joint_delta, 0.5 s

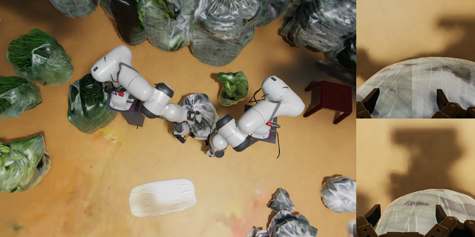R joints 140 91 -9 -103 -68 165 6, -108 -241 105, 50 8 -86, -32 94 -10, 88. L joints -122 88 21 -90 56 183 34, -99 -34 159, 23 -22 -95, 55 83 -6, 88. Camera -595 -11 1901, 32 5 -95, 20 -98 2

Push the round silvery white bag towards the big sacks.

R536506425458451565576501 L507507534489502484482499
